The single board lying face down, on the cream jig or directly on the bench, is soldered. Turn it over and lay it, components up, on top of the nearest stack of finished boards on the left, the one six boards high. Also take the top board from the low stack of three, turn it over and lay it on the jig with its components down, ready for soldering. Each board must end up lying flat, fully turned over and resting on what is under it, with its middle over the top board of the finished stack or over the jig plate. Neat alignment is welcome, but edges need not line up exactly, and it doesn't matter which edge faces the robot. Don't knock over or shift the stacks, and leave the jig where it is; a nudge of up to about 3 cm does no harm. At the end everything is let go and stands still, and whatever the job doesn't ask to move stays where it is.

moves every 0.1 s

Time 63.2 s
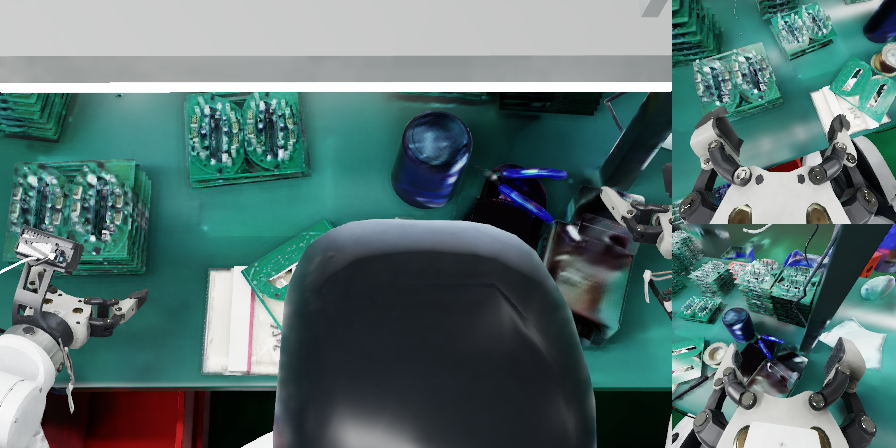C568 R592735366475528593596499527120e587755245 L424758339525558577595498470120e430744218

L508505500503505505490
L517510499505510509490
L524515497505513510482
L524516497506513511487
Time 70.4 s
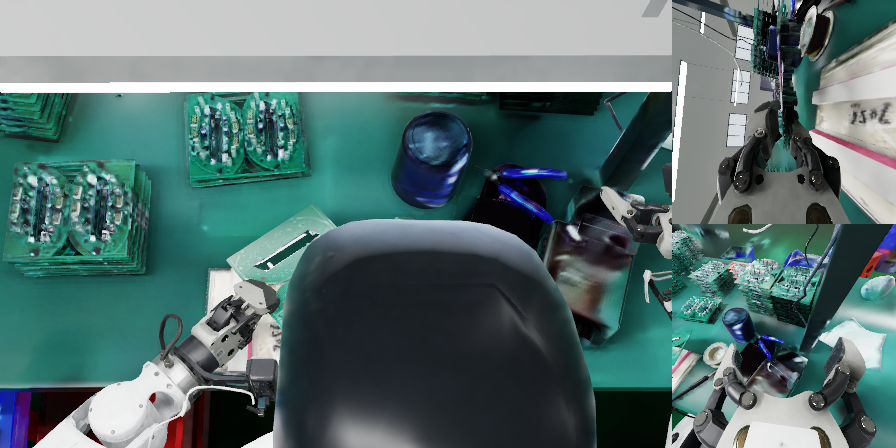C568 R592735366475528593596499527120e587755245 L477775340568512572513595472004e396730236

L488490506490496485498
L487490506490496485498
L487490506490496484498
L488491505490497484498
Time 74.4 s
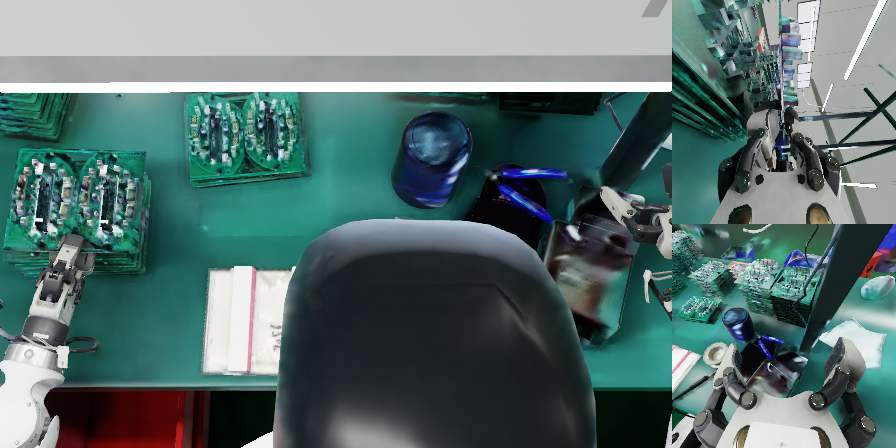C568 R592735366475528593596499527120e587755245 L410764356517498599508400496004e397726224

L484507502497497493498
L487505502498498494498
L490504502498498495498
L494504502500499498498
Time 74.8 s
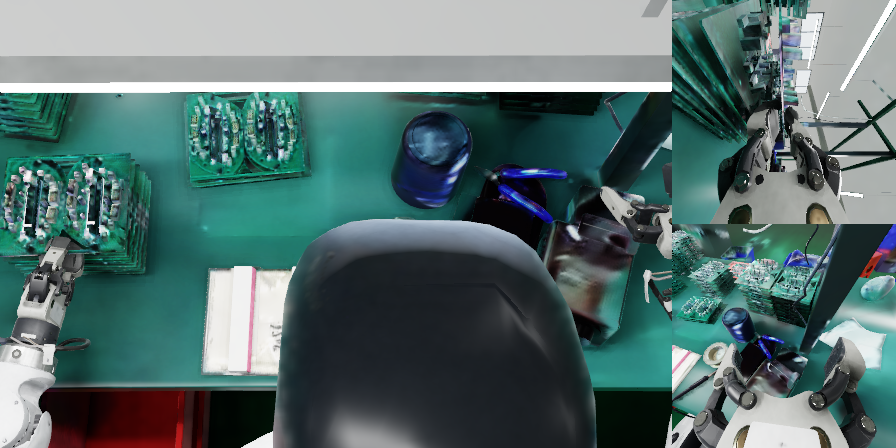C568 R592735366475528593596499527120e587755245 L406767356514500599499400500004e397727225

L498504501
L499505501
L500505501
L500505501502500500498
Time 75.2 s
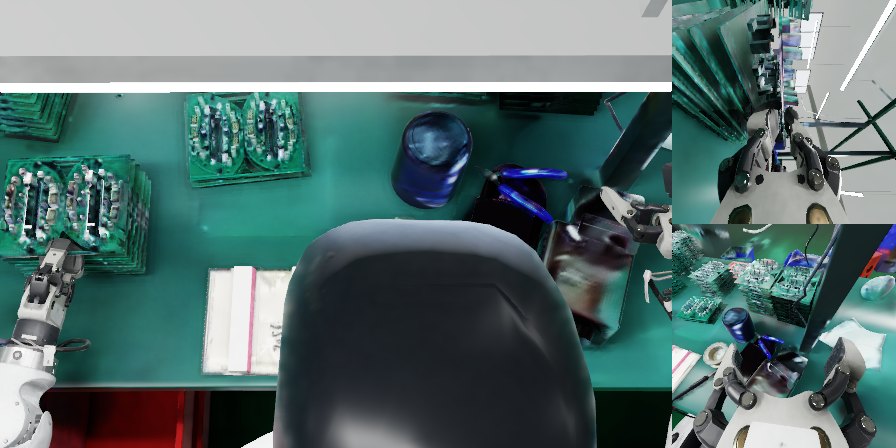C568 R592735366475528593596499527120e587755245 L406769356514499599499400499004e398728226

L500504501
L500503501
hold
hold
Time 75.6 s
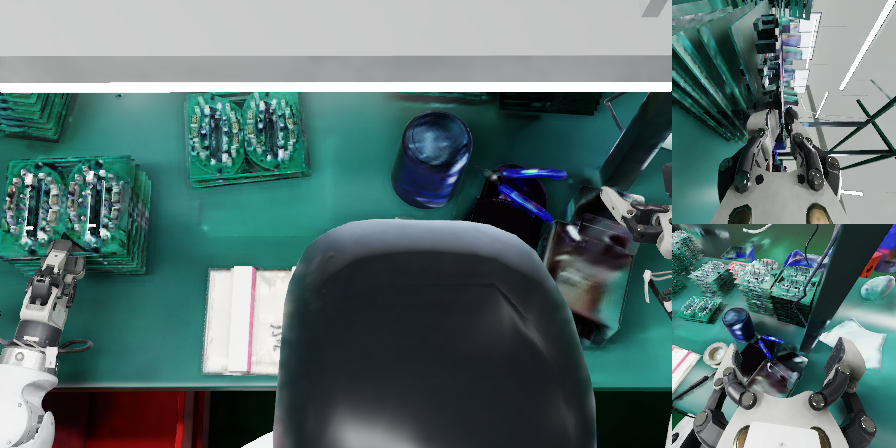C568 R592735366475528593596499527120e587755245 L406770356514498599499400498004e399729226

hold
L500499500496500501514
L500500499490500502508
L499499497488500502509
L499499495489500502500
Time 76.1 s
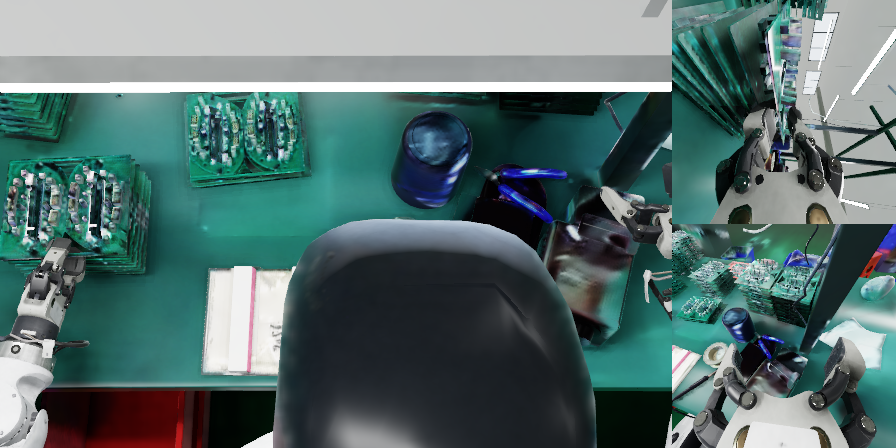C568 R592735366475528593596499527120e587755245 L406771356514512598501401512014e395724224

L498499490492500502500
L498498486495500501500
L496497480497500501500
L495495476
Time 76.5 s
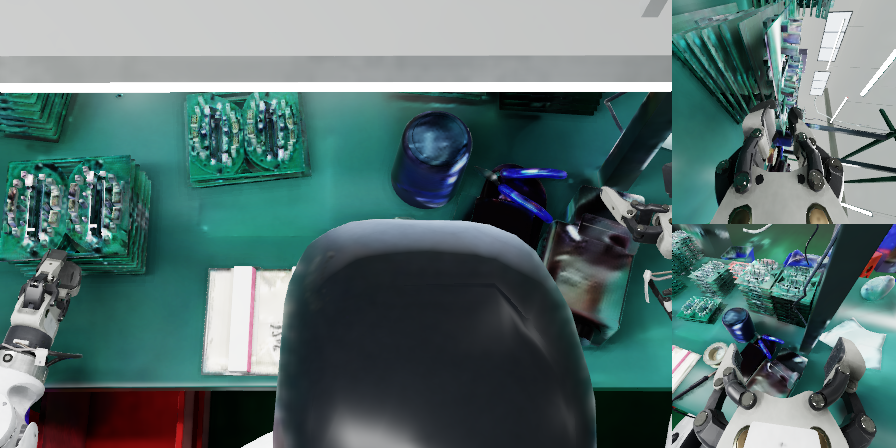C568 R592735366475528593596499527120e587755245 L405769350514518597502402518015e393718220

L509499477497496500505
L524504479495492499505
L530504482495492498500e518507479
L532506485495492498500e521513483
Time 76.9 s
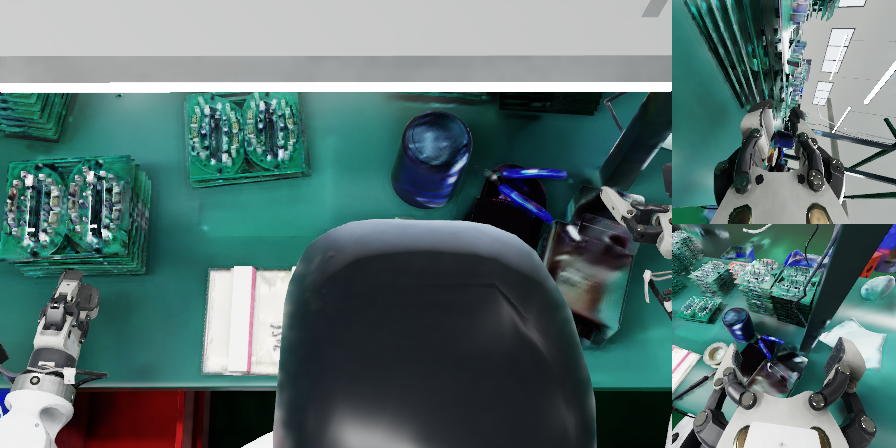C568 R592735366475528593596499527120e587755245 L413770343503524597500403524019e398718212

L534505489496490497500
L537505490495490497500
L538504498496491497500
L538504505497492497500
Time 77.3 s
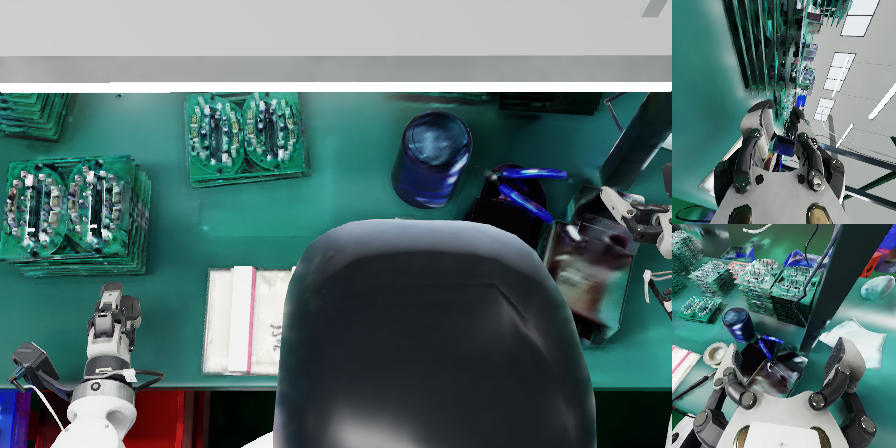C568 R592735366475528593596499527120e587755245 L426773340490530595493405530019e408726210

L538504508497492498500
L535504513498493498500
L534504519499494498500e537532517
L531504521499494499500e539531520
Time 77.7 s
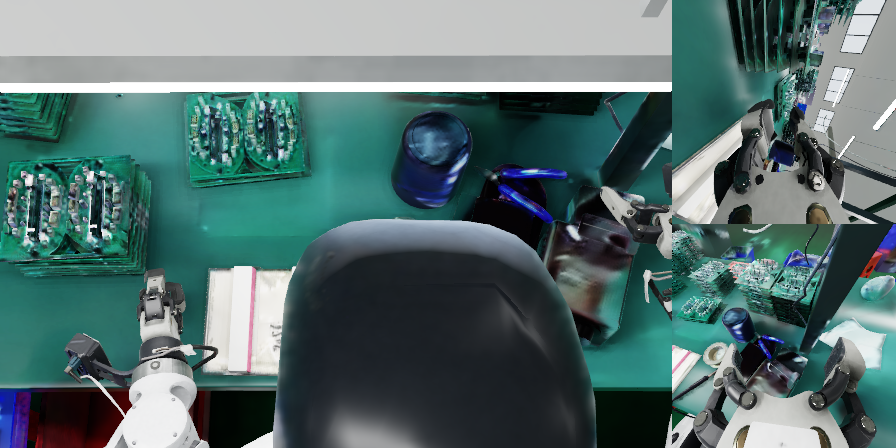C568 R592735366475528593596499527120e587755245 L439775346480533592489406532019e420739216

L529504523499494499505
L527504526499495499505
L527504527499496500500
L526504528500496500500
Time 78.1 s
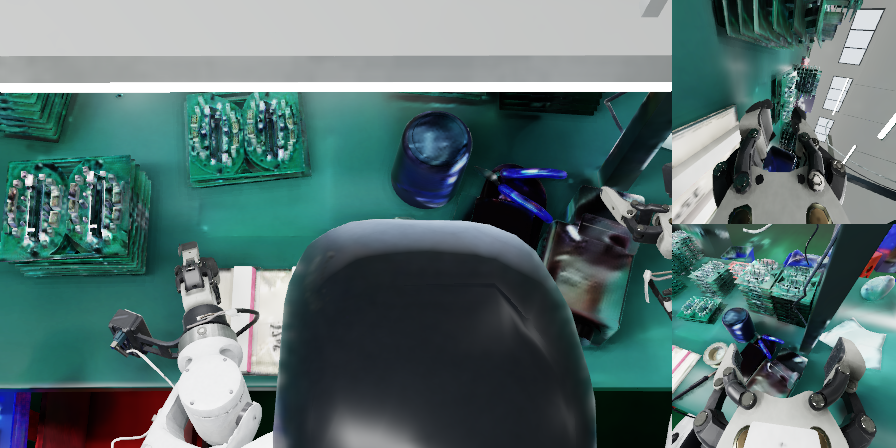C568 R592735366475528593596499527120e587755245 L449777357473535590486406532024e433748228

L525504528500496500500
L524504528500497501500
L524504529500497501500
L523505529499497501500
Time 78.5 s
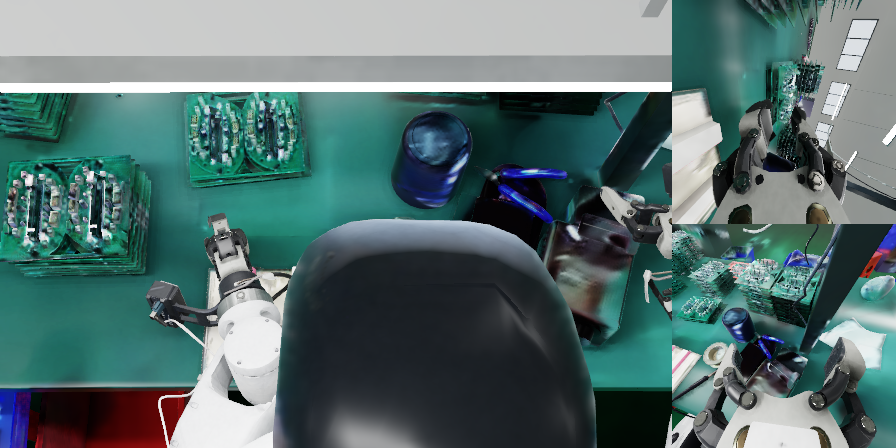C568 R592735366475528593596499527120e587755245 L458779368468534588486406531024e444752240

L523504529500497501500
L523503529500497501500e531500530
L521504526e528498527
L516504521499498501500
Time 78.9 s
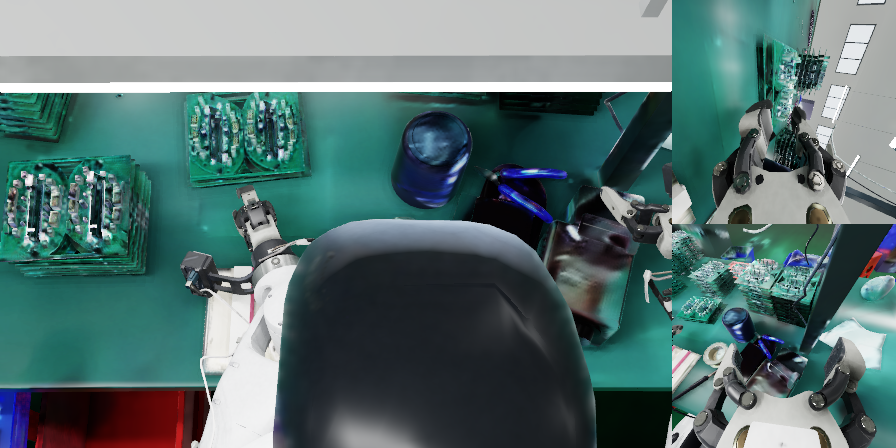C568 R592735366475528593596499527120e587755245 L467780379465534587486406531024e454752252

L511503517
L508501511
L502505507
L498510506
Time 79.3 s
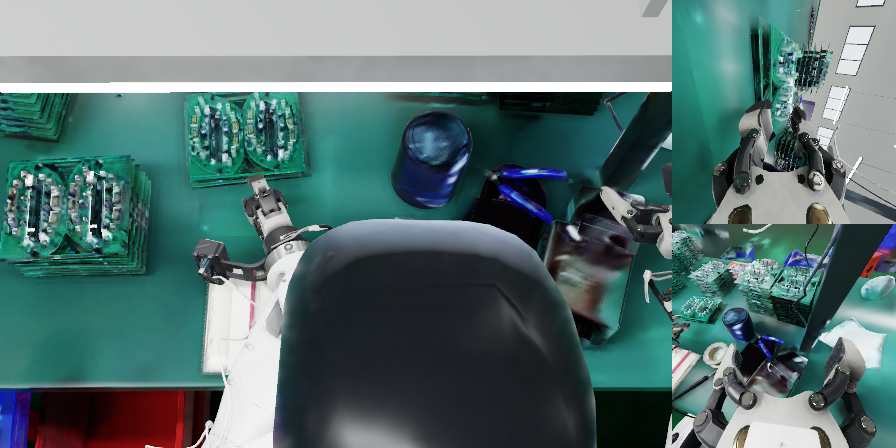C568 R592735366475528593596499527120e587755245 L470781384464534587486406531024e457752258

L497510505
L497508504e494500509
L497507503e494500508
L498505503
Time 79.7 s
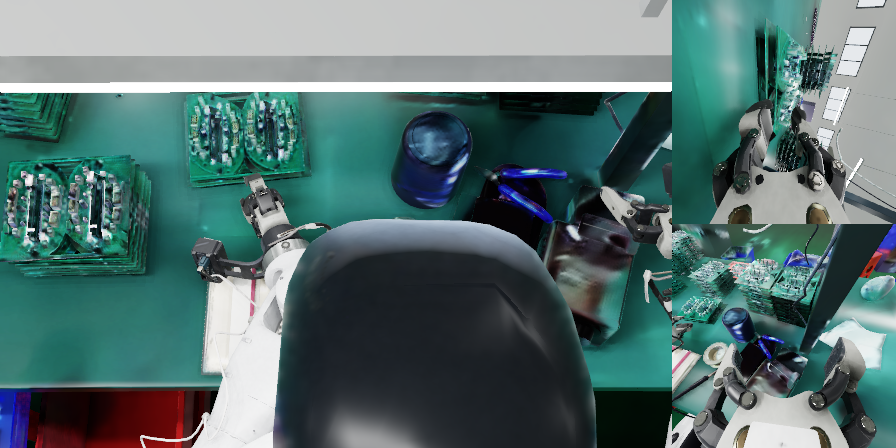C568 R592735366475528593596499527120e587755245 L468784385464534587486406531024e456751260

L499506503
L499506503
L499505502
L499503501
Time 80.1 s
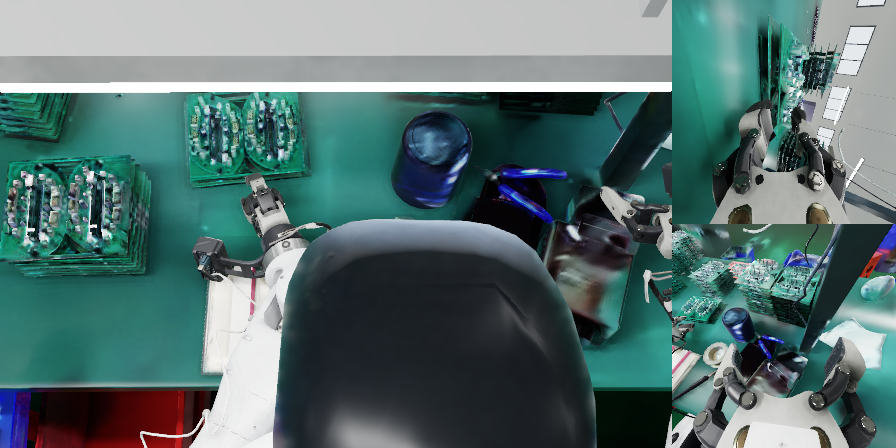C568 R592735366475528593596499527120e587755245 L468786386464534587486406531024e456751261

L499502500
hold
hold
L496505505
L494508510
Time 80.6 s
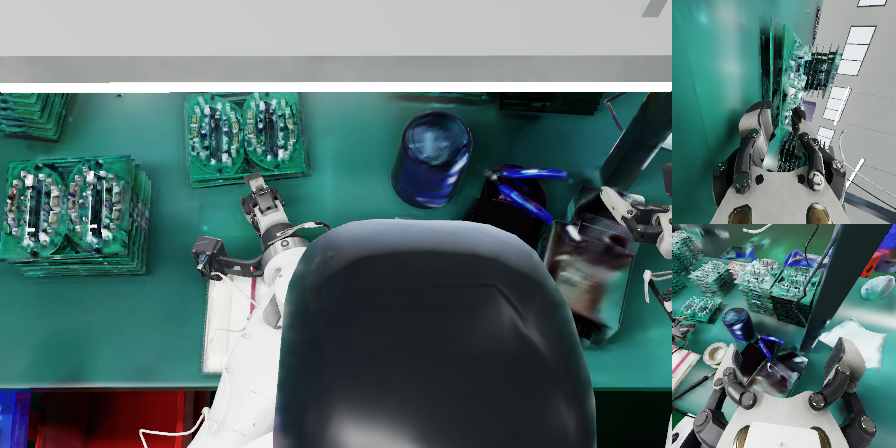C568 R592735366475528593596499527120e587755245 L468787388464534587486406531024e456751262

L493506513500499500500
L493504514
L494502513
L495500512
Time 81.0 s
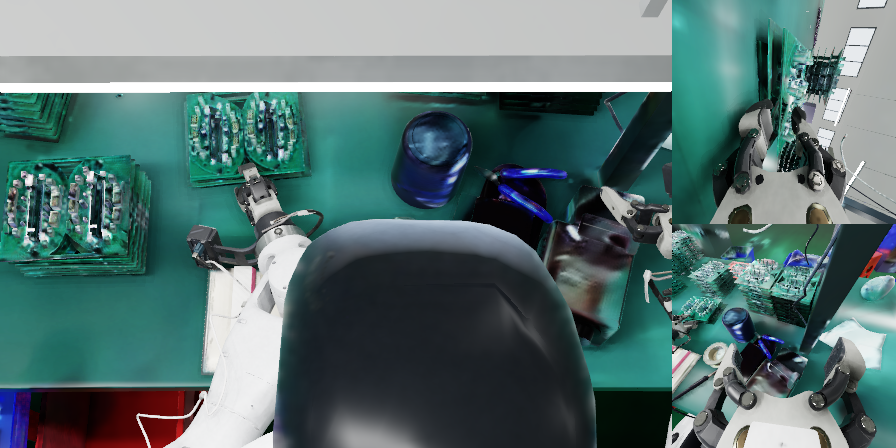C568 R592735366475528593596499527120e587755245 L465789393463534586486406531024e456750267

L495500512
L495500512
L496497508504499502495
L498495504508499503495
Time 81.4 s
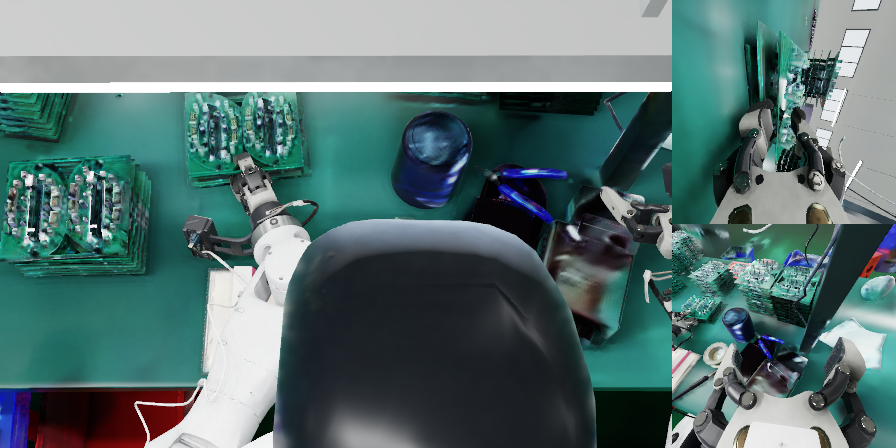C568 R592735366475528593596499527120e587755245 L463788396462532587486405529023e456749270

L500495500508500504487
L501494500508501504490
L501493500508501504485
L501493499508500504490
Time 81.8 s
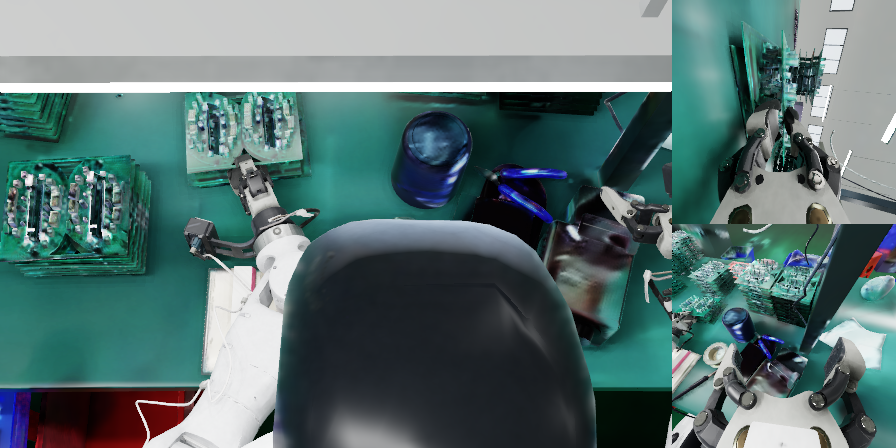C568 R592735366475528593596499527120e587755245 L463785396461517590492401515004e455749271

L501493499507500503500
L501496499505500503500
L501490500503500502500
L501486499
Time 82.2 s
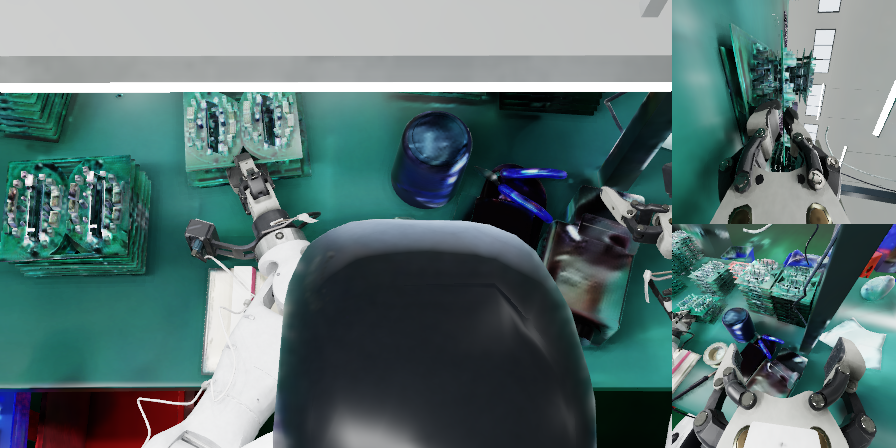C568 R592735366475528593596499527120e587755245 L463782396460511591495401510004e455749271

L502476498e491503493
L502470496e491504491
L503479498
L502492499
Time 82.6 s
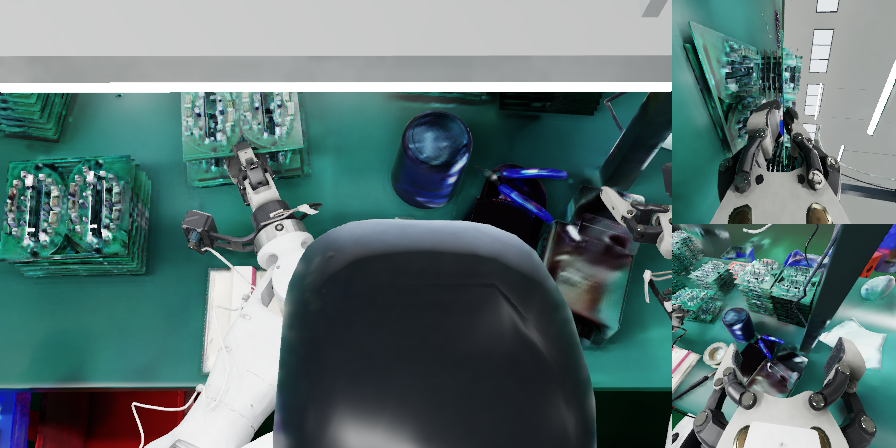C568 R592735366475528593596499527120e587755245 L464774396460510591495401509004e452750269

hold
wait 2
L499495496500503505498
L497491492500505509498
L495488488501507513498
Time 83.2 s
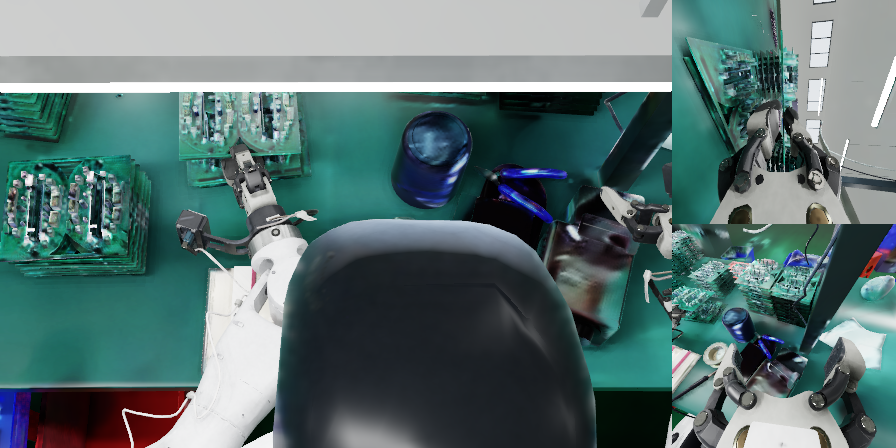C568 R592735366475528593596499527120e587755245 L463771393464507593505401510004e448751266

L496486485502508516498
L495485484502509518498
L496485484501509518498
L496485484501508518498
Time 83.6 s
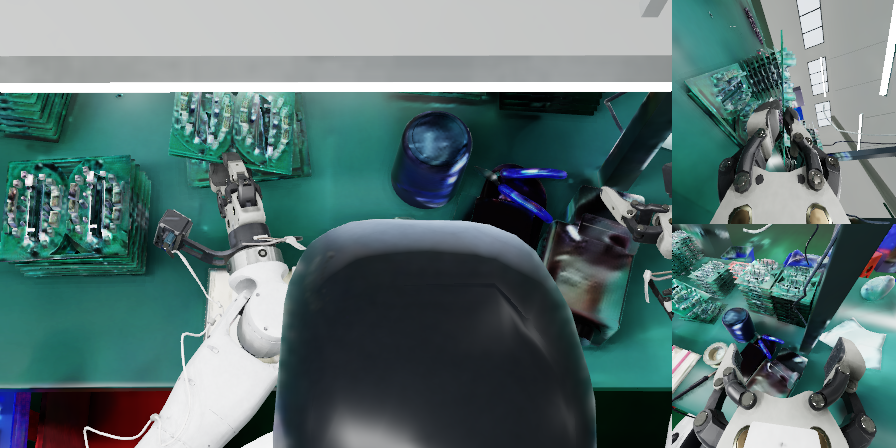C568 R592735366475528593596499527120e587755245 L461765387475498597532405506004e436751260

L497486484502508517498
L497487485502509517498
L496487485502508518498
L496487485502507519498e474492487
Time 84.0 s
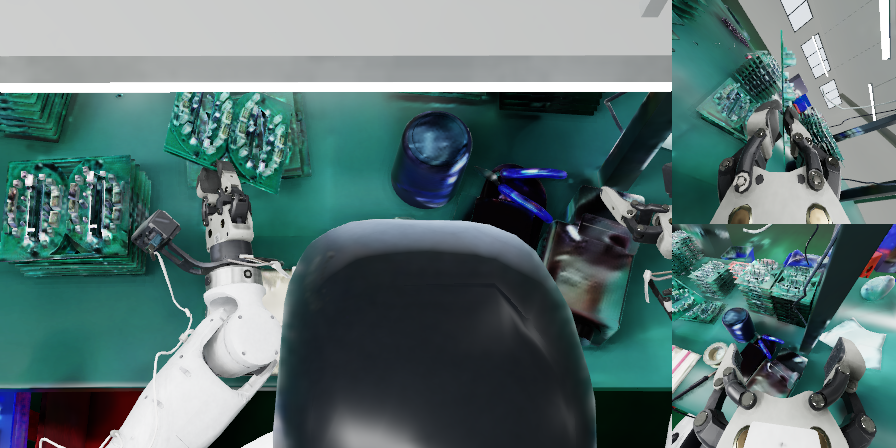C568 R592735366475528593596499527120e587755245 L460760381488491599556417499004e423748255

L498488485502508518498e474491487
L496489485502507517498
L496489485502507518498
L499491485502507518498
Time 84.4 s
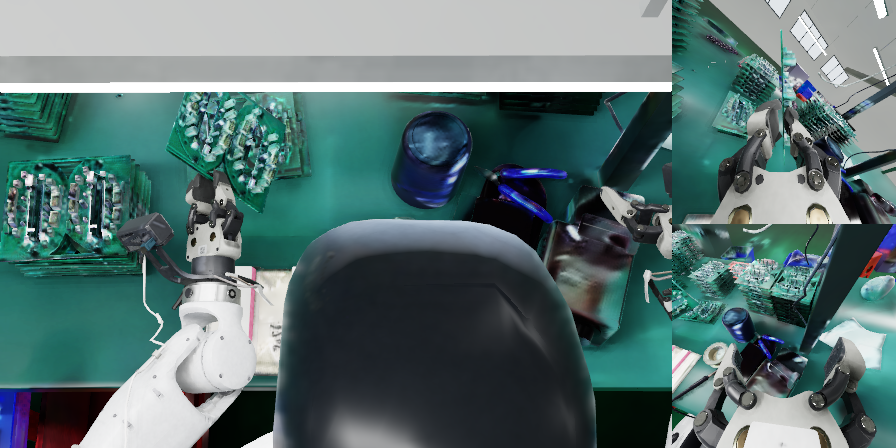C568 R592735366475528593596499527120e587755245 L459755375501487599575435491004e412743251

L499491486503507519498
L500492486503506519498
L500493486502506518498
L501495485502506518498
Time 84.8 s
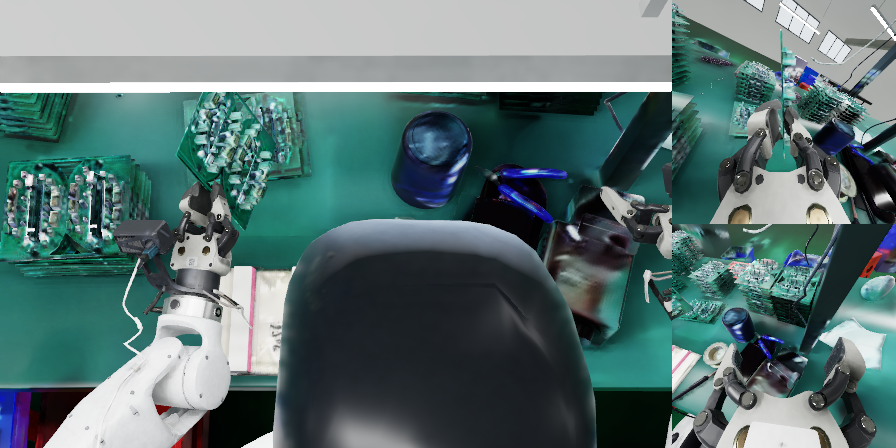C568 R592735366475528593596499527120e587755245 L459752369514486598589459482004e401736250

L500495485503506519498e481484495
L501497486503506519498e483484495
L500497487503505518498
L501498487504505518498
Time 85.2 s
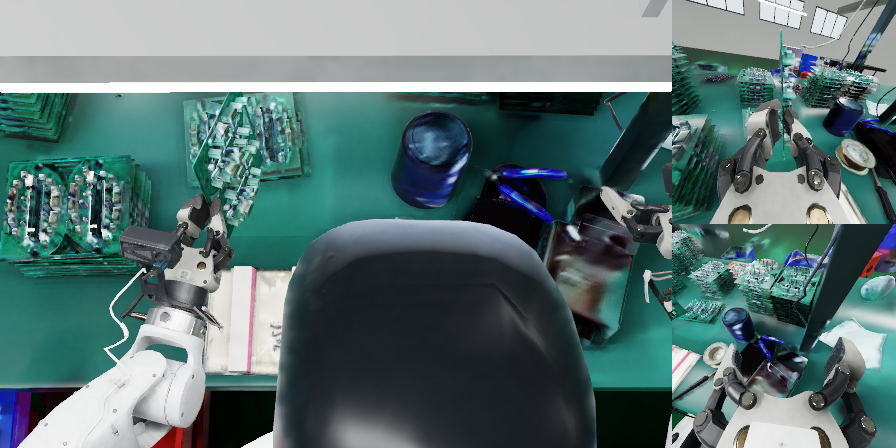C568 R592735366475528593596499527120e587755245 L460751364526488596595486473004e394729249

L503499485504505518498
L503501486503504519498
L504501486504504519498
L504502486504504518498
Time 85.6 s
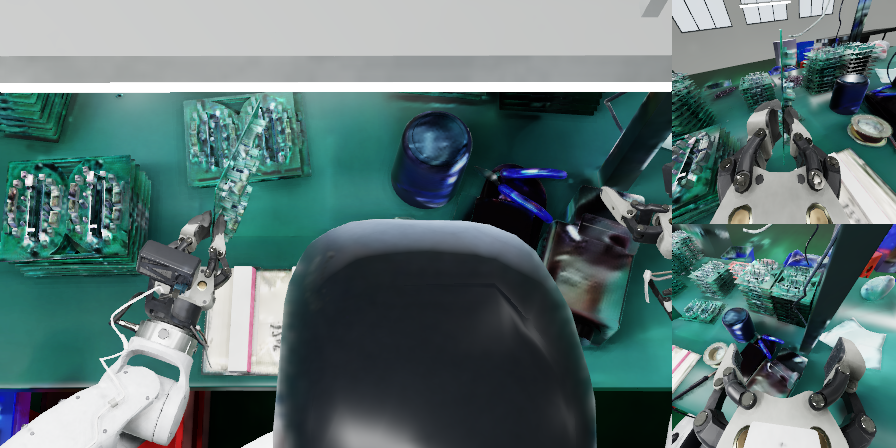C568 R592735366475528593596499527120e587755245 L462752358534492594593514467004e388722249

L504504486504504518498
L505504486504503519498
L505506486504503519498
L506506485505503518498e496494497
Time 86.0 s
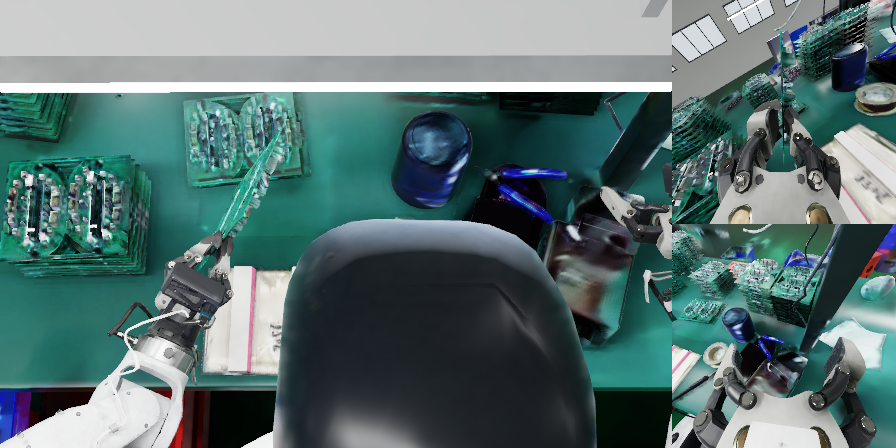C568 R592735366475528593596499527120e587755245 L464755352540498591583542464004e385717250

L505508486505502518498e498496496
L505511485504501518498
L506511484504502518498
L507512484504502518498
